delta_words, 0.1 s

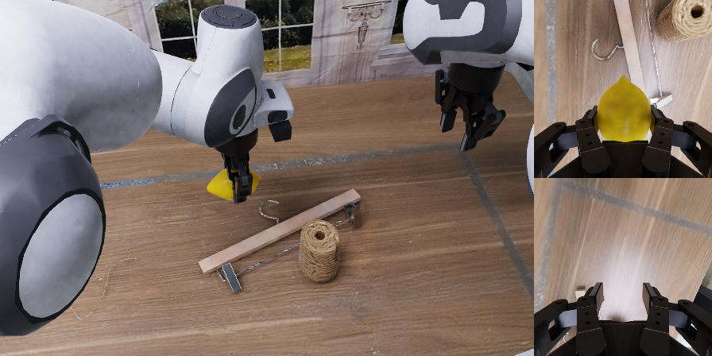R 313 622 617, 5 100 -6, 40 -8 -91, 45. L -54 704 579, -2 100 1, 28 2 -96, 52. Camera 879, 0 77 64, 100 0 0

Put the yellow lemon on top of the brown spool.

R right 8 down 3 away 6 tipnear 2 ccw 3 tipright 1 open 1 L right 34 up 6 near 15 tipnear 1 ccw 7 tipright 1 close 40
